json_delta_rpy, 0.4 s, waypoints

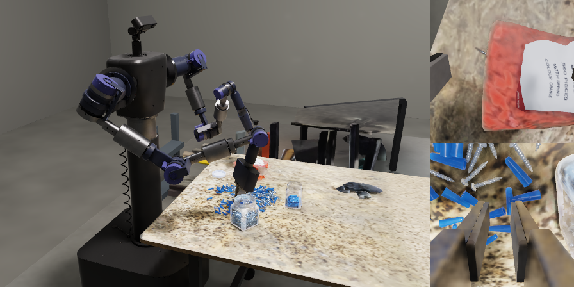R 497 -199 52, -23 -14 -96, 62 -78 -4, 14. L 434 309 154, 38 14 -91, 35 -94 0, 86. Camera 937 -1677 874, -32 88 -34, 94 34 0

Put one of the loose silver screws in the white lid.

{"right": {"position": {"x": 33.8, "y": 13.6, "z": -12.9}, "rotation": {"roll": -4.7, "pitch": 1.7, "yaw": 8.4}}, "left": {"position": {"x": 0.0, "y": 0.1, "z": -0.1}}}
